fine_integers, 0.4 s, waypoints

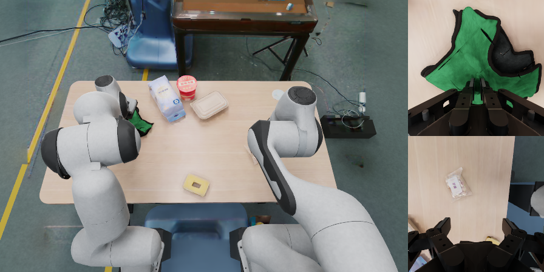R 335 -254 301, 0 -1 -100, -100 -2 0, 85. L 576 382 52, 0 3 -100, -98 21 0, 10. Camera -1 7 1105, 42 -2 -91, -1 -100 2
33474,-25405,30053,22301,-21959,140,8496,57627,38180,5154,-19652,24281,309,981

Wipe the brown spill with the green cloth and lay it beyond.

33471,-25405,30049,22300,-21959,138,8497,57996,38005,4233,-19648,24493,13,0
